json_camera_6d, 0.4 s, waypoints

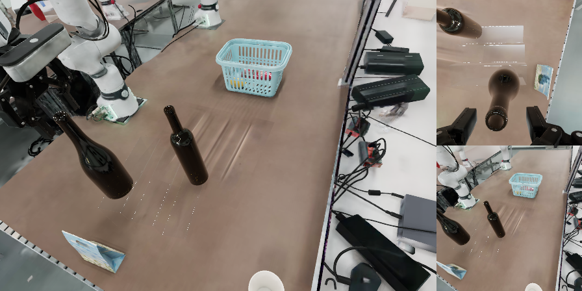R -331 -52 506, 11 63 77, -22 77 -60, 63. Camera 742, -11 -65 -75
{"arm": {"position": [-0.331, -0.052, 0.506], "rotation": [0.968, 0.104, -0.227, -0.224, 0.769, -0.599], "gripper": 0.063}}

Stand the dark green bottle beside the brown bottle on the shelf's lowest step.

{"arm": {"position": [-0.333, -0.042, 0.530], "rotation": [0.967, 0.108, -0.231, -0.231, 0.756, -0.612], "gripper": 0.063}}
